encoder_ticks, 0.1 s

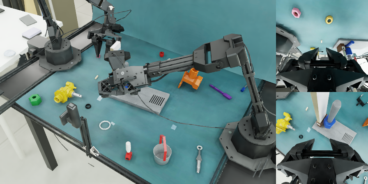R joints 25 27 -4 -39 60 93, -97 32 98, 46 38 -81, 65 -76 1, 64. L joints 40 -7 45 -29 71 -47, 60 247 92, -51 -12 -85, 20 -98 2, 29. Camera -682 -439 796, 61 40 -69, 55 -84 0
2327,2359,2006,1605,2734,3101,64,2506,1963,2556,1717,2858,1513,29

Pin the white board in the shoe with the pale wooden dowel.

2327,2359,2006,1605,2734,3101,65,2471,1973,2598,1706,2795,1502,29
